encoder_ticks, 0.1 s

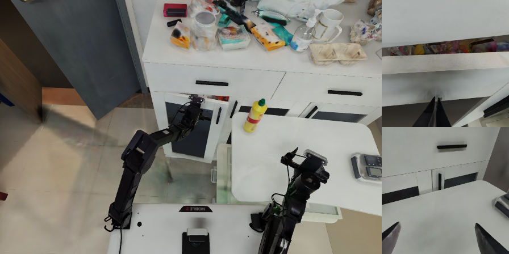R joints -30 14 17 -10 2 1, 215 -432 181, 83 -53 -16, -53 -85 0, 88. L joints -36 124 82 17 -16 -6, 520 -13 64, 86 -28 -44, -32 -95 -1, 0. Camera -107 41 949, 50 -2 -87, 0 -100 2
1710,2210,2246,1931,2072,2056,88,1636,3462,2986,2242,1863,1978,0

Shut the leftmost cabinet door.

1714,2215,2254,1947,2076,2060,88,1640,3501,3027,2286,1849,1978,1
